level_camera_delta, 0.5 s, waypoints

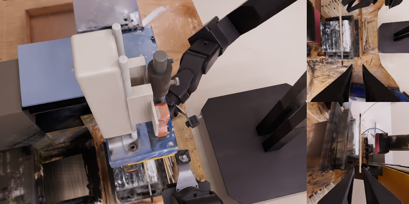R -18 759 295, -66 19 -72, -18 -98 -9, 21. L 55 720 117, -19 90 39, 97 13 20, 24. Camera 1019, 0 90 44, 100 0 0

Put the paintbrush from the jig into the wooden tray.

R496499496499500500502 L503496493500498501501
